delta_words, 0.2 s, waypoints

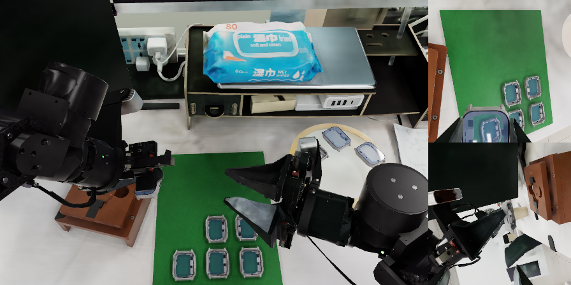R 25 418 234, -92 11 38, 2 97 -23, 48. L -98 453 273, 41 84 35, 91 -38 -13, 36. Camera 604, 0 80 60, 100 0 0

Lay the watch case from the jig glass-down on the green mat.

R away 1 tipaway 0 open 1 L right 40 up 15 near 15 tipnear 3 ccw 4 tipright 16 close 11
